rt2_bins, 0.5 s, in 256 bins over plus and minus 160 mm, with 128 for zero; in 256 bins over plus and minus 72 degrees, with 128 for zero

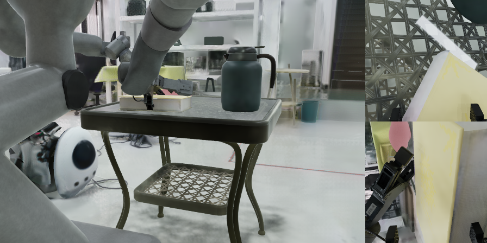R 294 -144 397, 92 26 -29, -28 -7 -96, 70. L 430 -149 386, 12 -75 -65, -71 -52 47, 70. Camera -695 -595 500, 93 32 -18, 33 -95 0

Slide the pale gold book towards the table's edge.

0 98 120 140 128 128 129 0 92 119 128 128 127 128 0
